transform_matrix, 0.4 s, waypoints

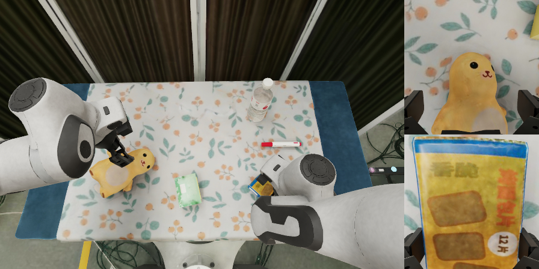R 324 -256 40, 0 0 -100, 71 -71 0, 79. L 440 196 196, 8 -19 -98, -90 -43 0, 85. Camera 191 -33 868, 39 2 -92, 0 -100 -2
right matrix: 0.709 0.705 0.000 0.324 0.705 -0.709 -0.002 -0.256 -0.001 0.001 -1.000 0.040; gripper: 0.079
left matrix: 0.418 -0.905 0.084 0.440 -0.885 -0.426 -0.187 0.196 0.205 0.004 -0.979 0.196; gripper: 0.085

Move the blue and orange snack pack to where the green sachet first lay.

right matrix: 0.710 0.704 0.002 0.326 0.704 -0.710 -0.004 -0.257 -0.001 0.004 -1.000 0.025
left matrix: 0.418 -0.904 0.085 0.440 -0.885 -0.426 -0.188 0.196 0.206 0.004 -0.979 0.196
